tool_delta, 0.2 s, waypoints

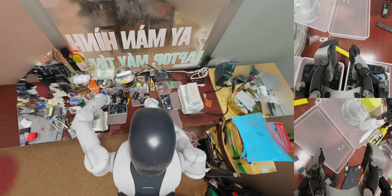R -31 1140 528, -32 70 63, 52 -43 74, 78. L -187 1175 509, 81 53 24, 28 1 -96, 20. Camera 1237, 1 91 41, 100 -1 0

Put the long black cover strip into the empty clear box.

R496470493514489496505 L500503501505508495480
